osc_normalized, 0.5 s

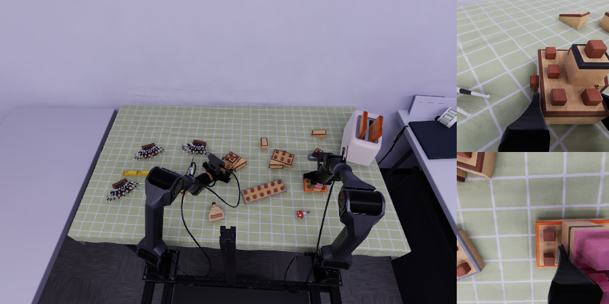R 328 -326 41, 16 -2 -99, -4 -100 1, 31. L 412 75 20, 69 -52 -50, -60 -80 0, 63. Camera -195 18 1016, 57 4 -82, 3 -100 -2

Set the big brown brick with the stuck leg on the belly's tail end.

[0.097, -0.006, 0.145, -0.007, -0.114, -0.004, 0.10, 0.014, 0.010, 0.150, 0.076, -0.045, -0.022, 0.55]
